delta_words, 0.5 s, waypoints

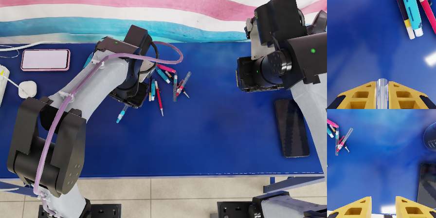R 197 616 288, -2 95 32, 99 -1 10, 21. L -80 792 303, 1 100 0, 89 -1 -45, 8. Camera 847, 1 94 33, 100 -1 0

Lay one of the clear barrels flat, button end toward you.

R left 99 down 84 away 19 tipnear 8 ccw 1 tipright 2 close 1 L left 112 near 49 tipaway 1 ccw 18 close 8
